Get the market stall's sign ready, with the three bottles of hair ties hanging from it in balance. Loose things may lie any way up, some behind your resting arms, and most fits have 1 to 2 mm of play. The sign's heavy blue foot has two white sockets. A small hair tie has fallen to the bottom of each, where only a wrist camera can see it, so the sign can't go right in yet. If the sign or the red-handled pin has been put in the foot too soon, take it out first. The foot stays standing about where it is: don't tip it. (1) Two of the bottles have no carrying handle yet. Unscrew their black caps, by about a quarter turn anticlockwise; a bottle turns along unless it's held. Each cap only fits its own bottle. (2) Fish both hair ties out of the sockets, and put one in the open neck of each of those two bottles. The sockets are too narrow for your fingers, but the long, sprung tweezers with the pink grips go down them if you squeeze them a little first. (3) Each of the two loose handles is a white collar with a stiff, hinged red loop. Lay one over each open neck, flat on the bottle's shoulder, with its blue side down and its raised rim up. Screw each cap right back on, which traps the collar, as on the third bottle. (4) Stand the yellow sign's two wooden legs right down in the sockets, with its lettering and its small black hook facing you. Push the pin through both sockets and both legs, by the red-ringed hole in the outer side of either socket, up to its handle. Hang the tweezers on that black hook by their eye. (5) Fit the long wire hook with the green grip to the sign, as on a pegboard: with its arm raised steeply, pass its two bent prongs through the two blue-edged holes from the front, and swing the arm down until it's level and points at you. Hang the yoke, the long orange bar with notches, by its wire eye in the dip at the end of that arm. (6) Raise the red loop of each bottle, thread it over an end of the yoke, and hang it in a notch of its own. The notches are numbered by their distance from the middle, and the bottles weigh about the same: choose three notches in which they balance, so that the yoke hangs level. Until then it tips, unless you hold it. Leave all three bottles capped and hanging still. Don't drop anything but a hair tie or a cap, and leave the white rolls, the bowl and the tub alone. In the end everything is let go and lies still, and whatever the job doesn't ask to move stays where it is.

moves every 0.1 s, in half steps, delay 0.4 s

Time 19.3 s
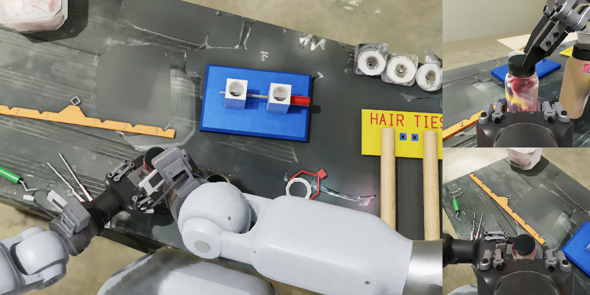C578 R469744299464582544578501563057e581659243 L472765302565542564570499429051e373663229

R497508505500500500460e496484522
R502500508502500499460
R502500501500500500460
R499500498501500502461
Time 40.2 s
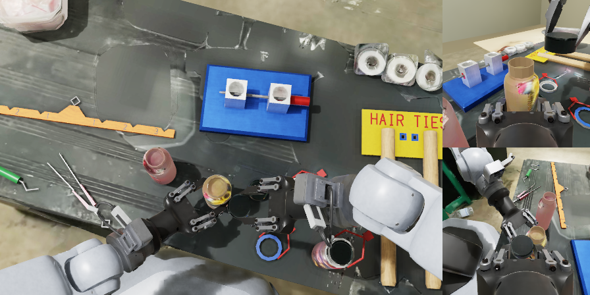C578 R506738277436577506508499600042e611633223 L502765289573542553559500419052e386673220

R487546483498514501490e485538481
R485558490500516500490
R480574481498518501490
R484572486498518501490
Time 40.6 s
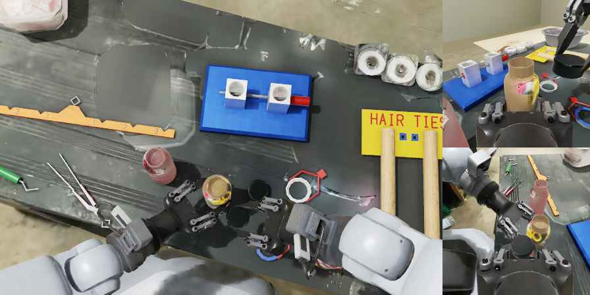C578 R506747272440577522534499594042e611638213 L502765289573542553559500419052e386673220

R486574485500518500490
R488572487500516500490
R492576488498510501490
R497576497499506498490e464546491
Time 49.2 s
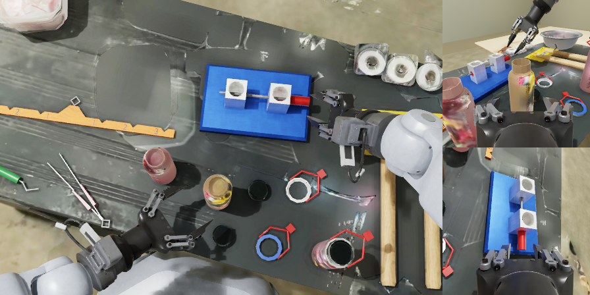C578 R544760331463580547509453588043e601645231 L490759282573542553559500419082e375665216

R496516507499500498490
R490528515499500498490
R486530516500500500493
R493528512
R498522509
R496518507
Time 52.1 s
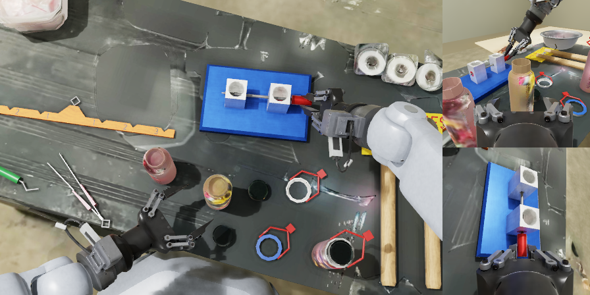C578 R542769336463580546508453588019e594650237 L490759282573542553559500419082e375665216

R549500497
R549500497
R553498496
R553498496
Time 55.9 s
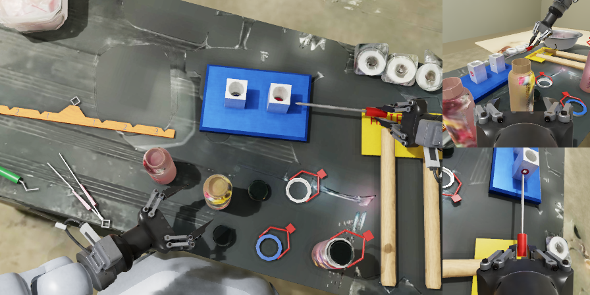C578 R579769328462583541509459591019e600646231 L490759282573542553559500419082e375665216

R457506470478498504490
R447510473476500503490
R443508481478498502490
R470504488488498501490
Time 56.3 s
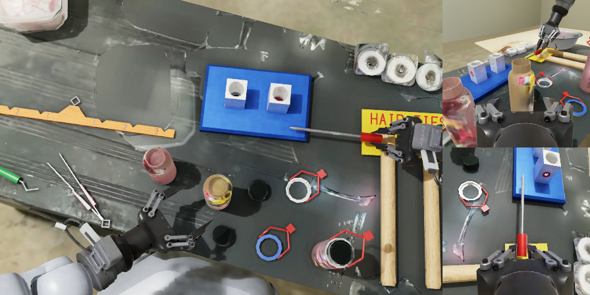C578 R575770315461588525510477597019e602644230 L490759282573542553559500419082e375665216

R486516494494500500490
R492526492492502500490
R483528490492500500490
R489524491494500500490
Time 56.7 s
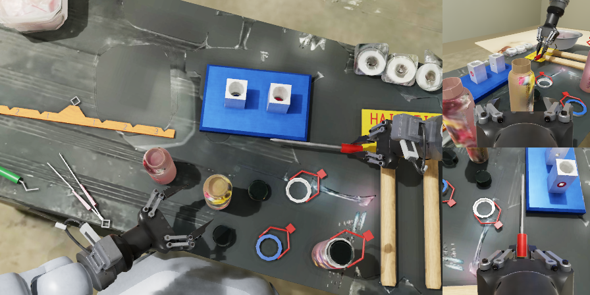C578 R565771311459590512509492599019e599645234 L490759282573542553559500419082e375665216

R495520489494500500490
R495518491
R494516493496500499490
R493516491
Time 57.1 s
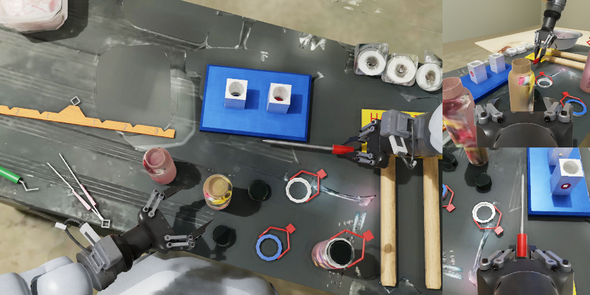C578 R562775311458591508510496599019e596648238 L490759282573542553559500419082e375665216

R492516492494500500490
R495512491
R501506496e493510496
R505504495e498508492
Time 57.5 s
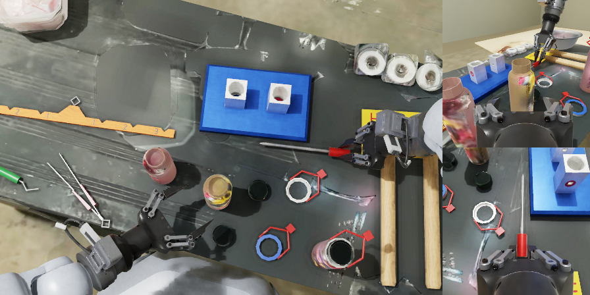C578 R561777310458591506510498599019e593649239 L490759282573542553559500419082e375665216

R501502496
R501502496
R501502496
R501502496
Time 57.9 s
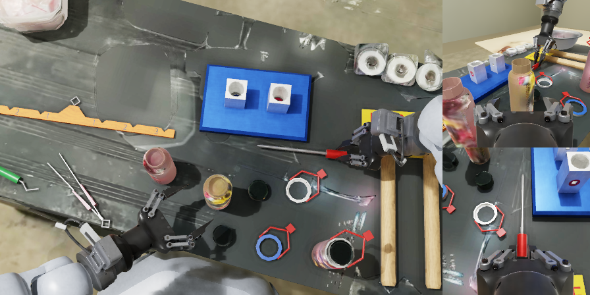C578 R560779309458591504510500600019e591651240 L490759282573542553559500419082e375665216

R501502496
R501502496
hold
R501506498
R499512498
R500516500
R500516500
R502514499
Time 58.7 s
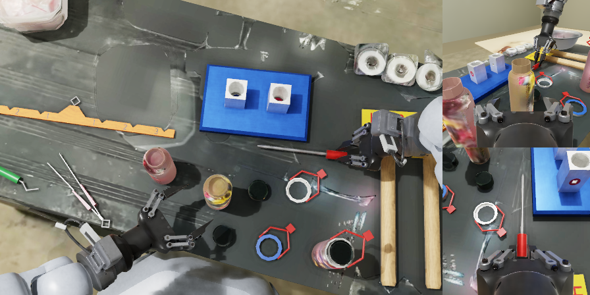C578 R560779309458591504510501599019e591652240 L490759282573542553559500419082e375665216

R500500500
R500500500
hold
hold
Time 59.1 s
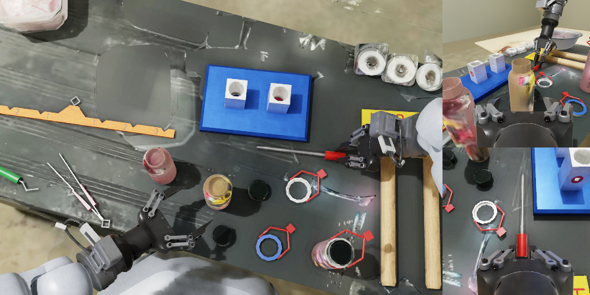C578 R560781309458591504510500600019e589653241 L490759282573542553559500419082e375665216

hold
R500502500501498502514
R500502500501500502514
R502500499500500500512
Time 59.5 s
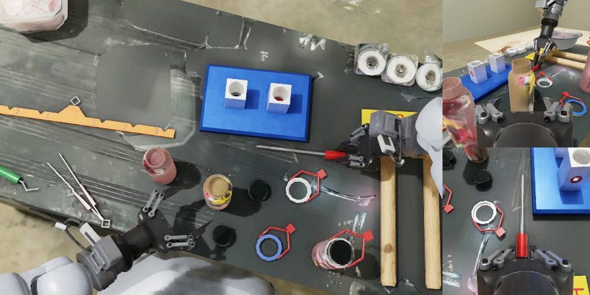C578 R560781309458591504510501599019e589653241 L490759282573542553559500419082e375665216

hold
hold
hold
hold
hold
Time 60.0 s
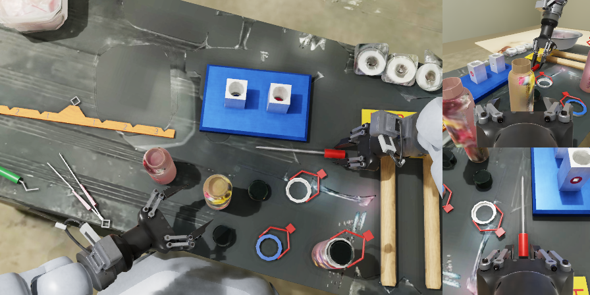C578 R560781310458590504510500600032e589653241 L490759282573542553559500419082e375665216

hold
R506490498 L480504501493486498500
R510478499 L459510503487472497500
R515472500 L451512497483466498493
R511470503 L451510497484466500493
R509470502 L452508499485466498492
R509468504 L452508501485466498495
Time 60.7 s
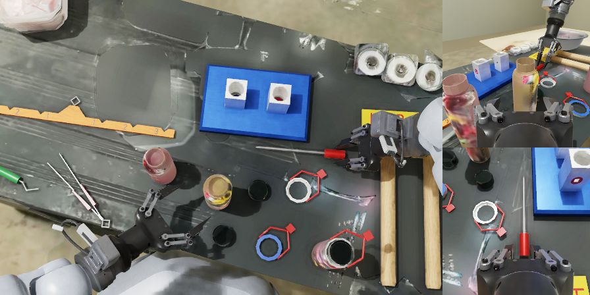C578 R560780309458591503509501600032e590652240 L487759283570543557564497423082e375665214

R509470504 L451510501485466498494
R511470503 L452508501485466498495
R505480503 L452510501485466498494
R501492504 L452510501485468498500
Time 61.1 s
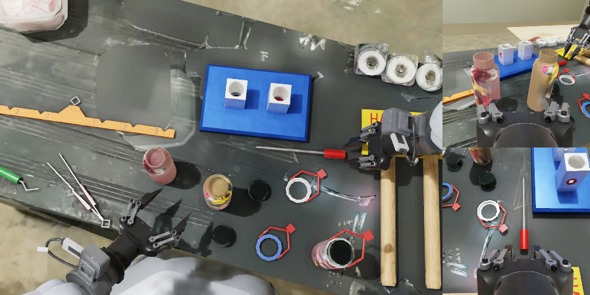C578 R563775308458591503509501600032e594649238 L477762283555550567581489442074e375663207

R495498504 L451510501485468500494
R497498503 L451510501485466500495e518498460
R497498503 L452508501485466498493e522500459
R497498503 L451508501485466498500
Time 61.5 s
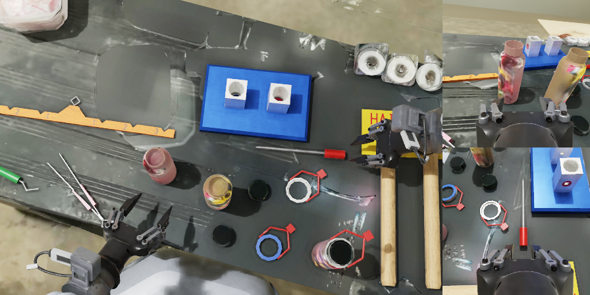C578 R566771309458591503509501600032e597646236 L467764283538558572592483465067e376662200

R497498503 L449508504485466498494
L451508501485464498500
L449508502485466500494
L451510501485466498500
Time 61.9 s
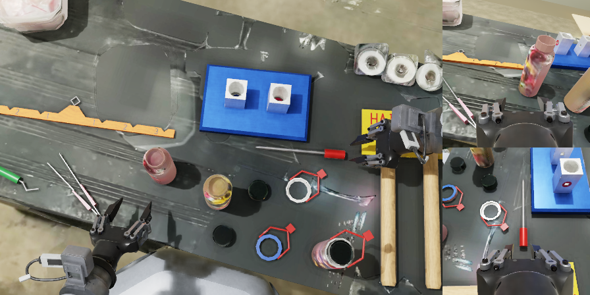C578 R565771309458591503509501600032e597646237 L456766283521566573598480490060e379662193

L451508503487466497494
L451508503487466499500
L471504502492480500500
L476504503491482498495
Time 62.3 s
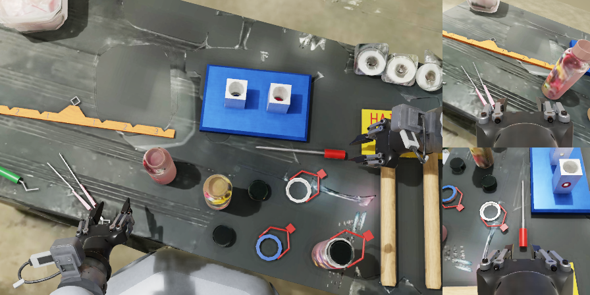C578 R565770309458591504509500600032e597646237 L446769283503573568596480517053e383662189

L469506502491478498500
L471502508494480500500
L485502506496488499500
L487500506496490499500
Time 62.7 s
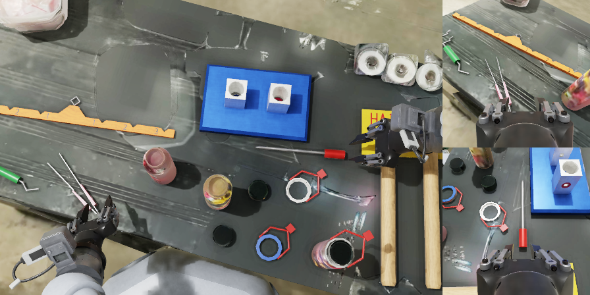C578 R565770309458591504509500600032e597646237 L438770284492578562592481535049e386664186

L486502502496488499500
L487502504496488499500
L487502504496490499500
L485502506496490499500
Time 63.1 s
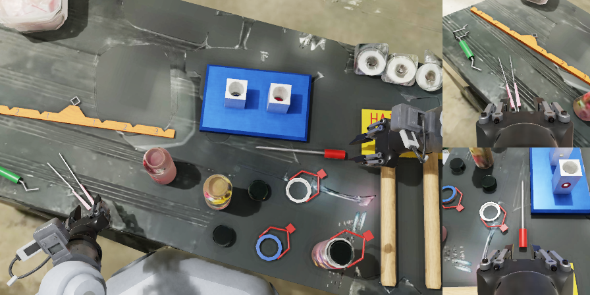C578 R565770309458591504509500600032e597646237 L433771283485582555586484548044e389665186

L487502504496490499500
L491500505498492501500
L497500503
hold
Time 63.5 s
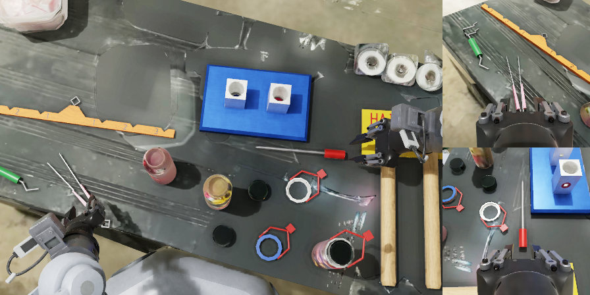C578 R565770309458591504509500600032e597646237 L429772283481584551582485555044e391666186

hold
hold
L497504505500500500494
L494508510499500498494
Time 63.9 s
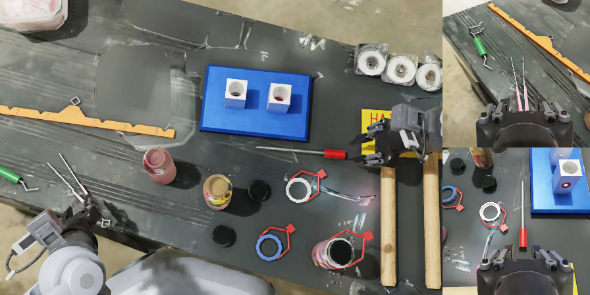C578 R565770309458591504509500600032e597646237 L428772284479585549580486558044e392667186

L496508509
L494508510
L496510509
L496510509
L496510509500500500495
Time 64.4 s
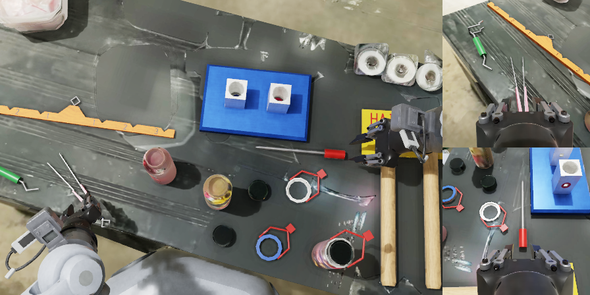C578 R565770309458591504509500600032e597646237 L428773285479585549580486558039e392667186

L496510509500500500495
L496510509e492502515
L496510507e492502515
L498512509
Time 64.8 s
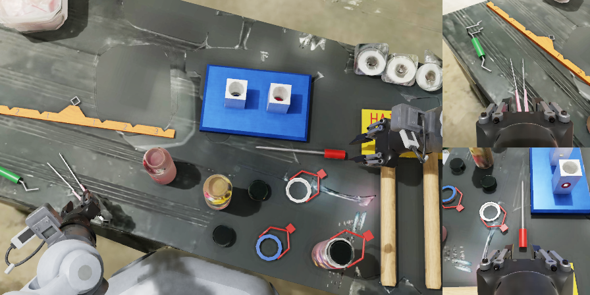C578 R565770309458591504509500600032e597646237 L427775286479585549580486558038e392668188

L501512504
L502512506
L501514504
L501512504
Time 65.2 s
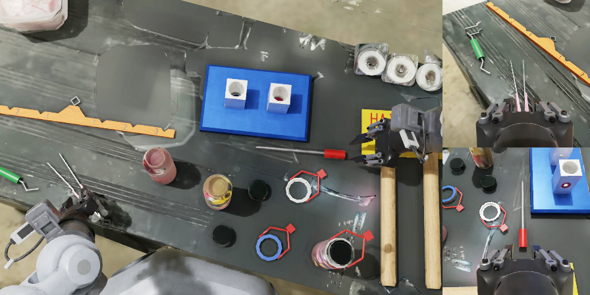C578 R565770309458591504509500600032e597646237 L426777288479585549580486559034e391669190

L501512502
L503512503
L502512501
L502512501
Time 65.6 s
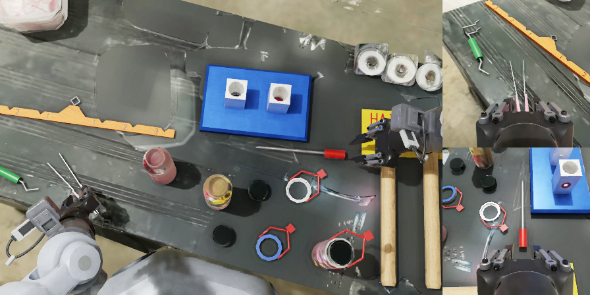C578 R565770309458591504509500600032e597646237 L425779290479585549580486558034e392670192

L504512499
L504512499
L506512498
L504510499
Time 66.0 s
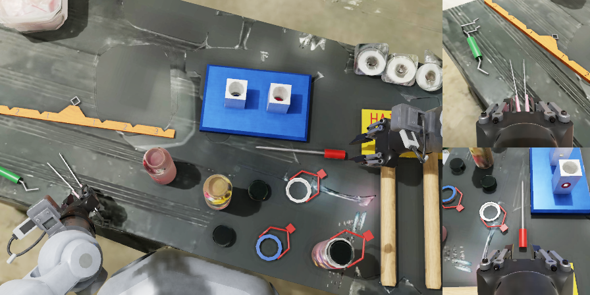C578 R565770309458591504509500600032e597646237 L425781290479585549580486559034e393671192

L500500500
L500500500
hold
hold
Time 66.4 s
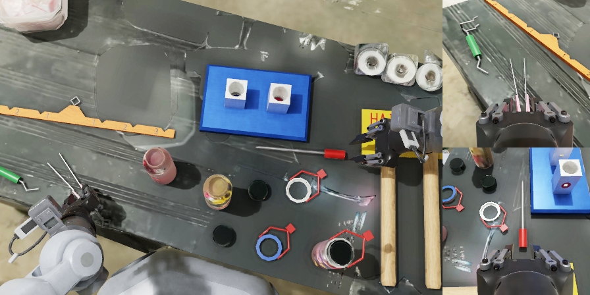C578 R565770309458591504509500600032e597646237 L425782291479584549580485559034e393671193

L503500495
L504500491
L504500493500500500466
L502500493500500500466
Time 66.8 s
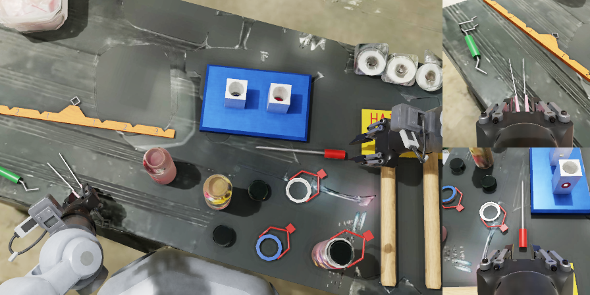C578 R565770309458591504509500600032e597646237 L425782291479585549580486558034e393671193

L503500495500500500478
L503500495500500500490
L503500495500500500490
L503500495499502498490
L503502495
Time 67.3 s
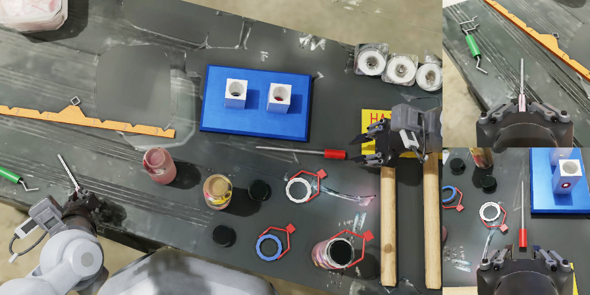C578 R565770309458591504509500600032e597646237 L425782291479585549580485559011e393671193

hold
hold
hold
L504454501
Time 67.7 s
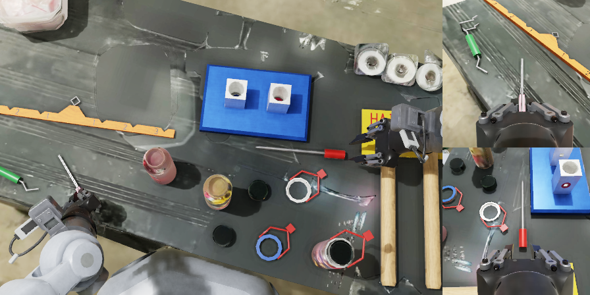C578 R565770309458591504509500600032e597646237 L425782291480585549580485558011e393671193

L507410504
L533390528499502496490
L550398540496502493490
L563404555498504492490
L567408562500504492490
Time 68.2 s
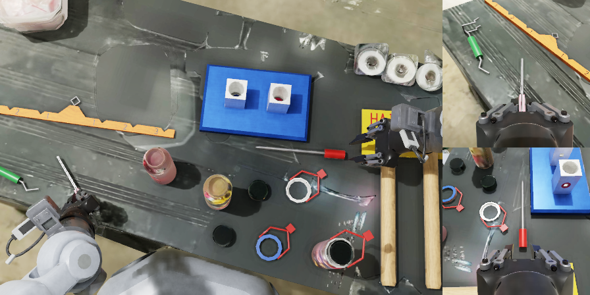C578 R565770309458591504509500600032e597646237 L425777290480585548580486558011e392670192

L570412559497504490490e541536534
L570412559497504490490e549540541
L575416560497502490490
L582424558497504490490
